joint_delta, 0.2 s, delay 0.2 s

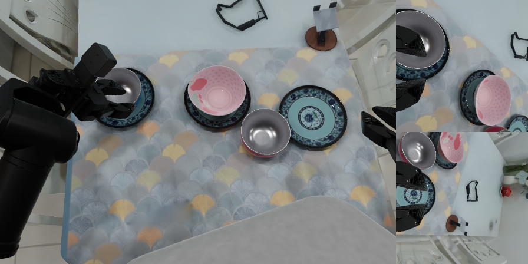R joints 21 -13 -30 -154 1 71 46, 387 -335 238, 80 21 -56, 28 -96 3, 22. L joints -25 31 -25 -103 -14 56 -62, 523 168 107, 34 -47 -82, -86 -50 -7, 38. Camera 146 28 870, 34 -3 -94, -8 -100 0

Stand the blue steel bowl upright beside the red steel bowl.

R500500500500499500499501 L511491501533502461519488
